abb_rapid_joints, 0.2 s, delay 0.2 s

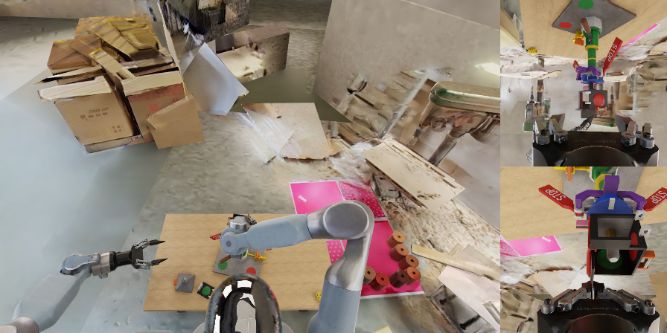R joints -108 -78 89 115 -9 -24 -68, 510 -20 729, 70 -15 -70, 19 98 -2, 4. L joints 40 10 20 -92 95 31 -70, 375 317 700, 32 -92 -23, 94 33 3, 74. Camera -59 1 1676, 68 -3 -74, -1 -100 2
T_ROB_R: MoveAbsJ [-108.0,-78.1,88.5,114.7,-9.3,-23.7,-68.2], vmax, fine, tool0;
T_ROB_R: g_MoveTo 3.9;
T_ROB_L: MoveAbsJ [40.4,10.2,20.1,-92.1,95.2,30.7,-69.6], vmax, fine, tool0;
T_ROB_L: g_MoveTo 73.9;

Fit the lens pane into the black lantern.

T_ROB_R: MoveAbsJ [-109.9,-78.3,88.2,114.8,-10.5,-24.7,-68.2], vmax, fine, tool0;
T_ROB_R: g_MoveTo 0.0;
